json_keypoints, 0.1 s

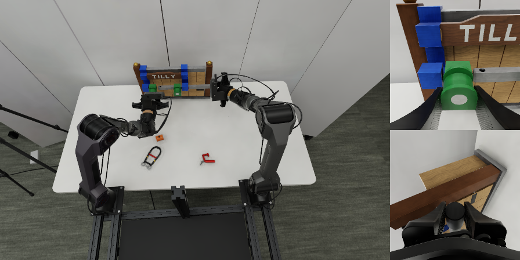R 488 -176 149, 76 47 -44, -50 1 -86, 26. L 450 122 152, 97 -4 -22, -4 -100 0, 36. Camera -171 -48 936, 47 -2 -88, -5 -100 0
{"right": {"points": [396.7, -232.1, 201.7, 500.0, -176.0, 168.7, 476.9, -175.6, 129.0]}, "left": {"points": [333.4, 127.0, 178.5, 449.2, 94.5, 151.8, 451.3, 150.4, 151.8]}}

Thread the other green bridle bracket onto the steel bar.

{"right": {"points": [396.7, -232.0, 201.8, 499.3, -175.9, 167.4, 477.8, -175.6, 130.4]}, "left": {"points": [340.4, 124.6, 173.2, 455.6, 92.3, 144.2, 457.9, 146.5, 144.1]}}
